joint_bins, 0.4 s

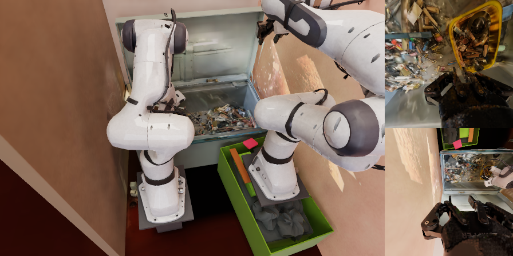R joints -3 -64 -1 -155 -1 110 -6, 308 -249 662, 34 -1 -94, 0 100 -1, 56. L joints -12 50 5 -135 19 201 -11, 485 131 108, 24 -7 -97, 32 95 1, 23. Camera -468 189 1138, 64 -12 -76, -19 -98 -1

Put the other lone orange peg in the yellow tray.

128 128 128 128 128 128 128 163 113 147 127 148 131 134 136 66
